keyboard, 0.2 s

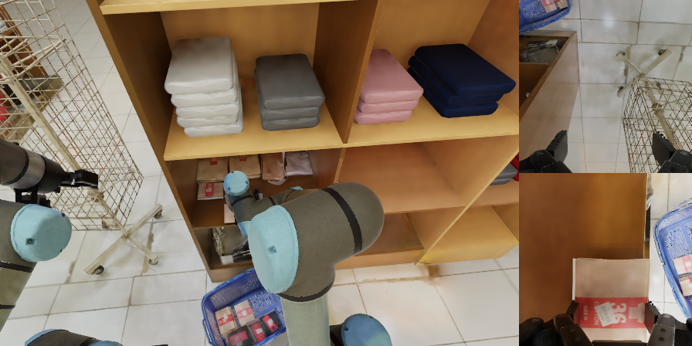R -108 913 603, -7 95 29, 7 29 -95, 67. L -482 537 441, -7 88 46, -99 -1 -13, 88. Camera 951, -2 75 66, 100 3 0

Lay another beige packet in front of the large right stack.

R> a8 f5 w62 x41
